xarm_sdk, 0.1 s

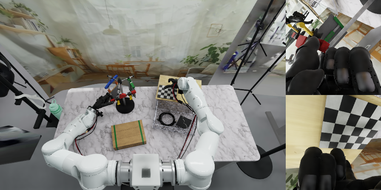R 647 -207 233, -2 69 -72, -84 38 39, 88, tips -39 -93 193, -18 -199 208, 11 -119 114, 15 -111 103, 21 -115 96. L 537 239 257, 12 -97 -19, 99 12 4, 14, tips -22 143 198, -15 154 196, -11 118 119, -7 115 105, 2 117 92. Camera -119 -7 1290, 56 2 -83, -1 -100 -3
right.set_servo_cartesian([646.9, -206.7, 233.3, 151.8, 35.0, -131.7])
right.set_gripper_position(817)
right.move_thumb(-38.6, -93.4, 193.5)
right.move_index(-17.6, -198.6, 208.5)
right.move_middle(10.5, -119.2, 113.6)
right.move_ring(14.7, -111.1, 102.9)
right.move_little(20.8, -114.8, 96.2)
left.set_servo_cartesian([536.8, 239.0, 256.9, 168.8, 78.8, 85.7])
left.set_gripper_position(134)
left.move_thumb(-22.0, 142.8, 198.1)
left.move_index(-15.4, 154.0, 196.2)
left.move_middle(-11.2, 118.2, 119.0)
left.move_ring(-7.2, 114.6, 105.2)
left.move_little(1.9, 117.2, 92.0)

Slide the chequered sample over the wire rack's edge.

right.set_servo_cartesian([644.7, -206.1, 207.9, 151.3, 34.7, -132.6])
right.set_gripper_position(837)
right.move_thumb(-37.9, -93.9, 193.7)
left.set_servo_cartesian([536.7, 239.1, 256.9, 168.8, 78.9, 85.6])
left.set_gripper_position(0)
left.move_thumb(-22.1, 143.3, 197.8)
left.move_index(-15.6, 154.5, 196.4)
left.move_middle(-11.2, 118.2, 119.1)
left.move_ring(-7.2, 114.5, 105.3)
